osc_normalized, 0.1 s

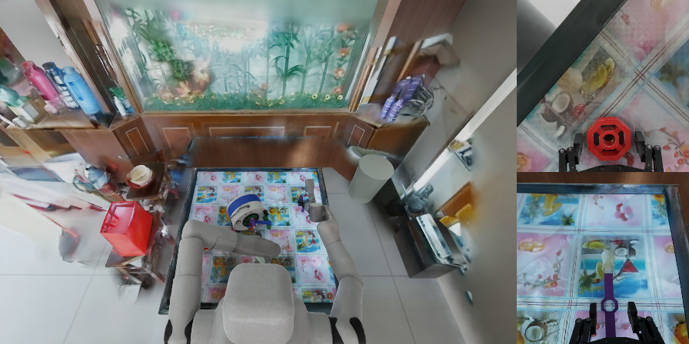R 671 -248 77, 71 4 -70, 6 -100 0, 39. L 254 24 16, -17 18 -97, 71 70 1, 67. Camera -72 14 1237, 64 0 -77, 2 -100 1

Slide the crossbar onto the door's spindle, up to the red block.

[0.008, -0.001, -0.016, 0.000, 0.000, 0.000, -0.07, 0.000, 0.000, 0.000, 0.000, 0.000, 0.000, -0.93]
